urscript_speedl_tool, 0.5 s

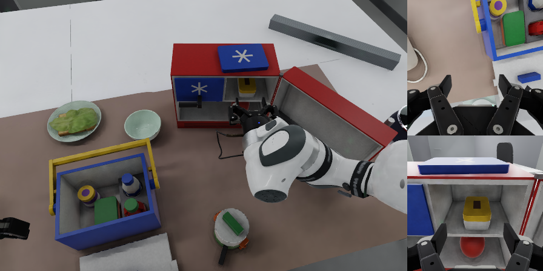R 146 612 538, -1 20 98, 100 -1 1, 78. L -417 586 129, 1 100 7, 100 -1 4, 77. Camera 834, 0 83 55, 100 0 0

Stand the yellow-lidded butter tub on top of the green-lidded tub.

speedl(in_tool([-0.002, -0.001, 0.001, 0.00, 0.00, 0.00]), a=5) # right
rq_move(28) # right
speedl(in_tool([0.000, 0.000, 0.000, 0.00, 0.00, 0.00]), a=5) # left
rq_move(34) # left
